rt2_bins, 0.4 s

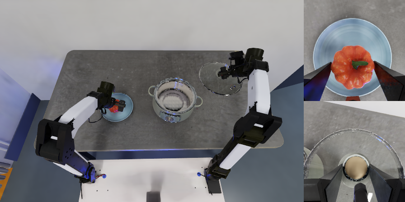R 467 -389 233, 60 16 -78, 24 -97 -1, 46. L 363 206 79, 39 -9 -92, -25 -97 -1, 76. Camera -82 18 876, 51 -3 -86, -2 -100 2

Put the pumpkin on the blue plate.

0 128 128 128 128 128 128 255 135 126 117 128 128 128 153
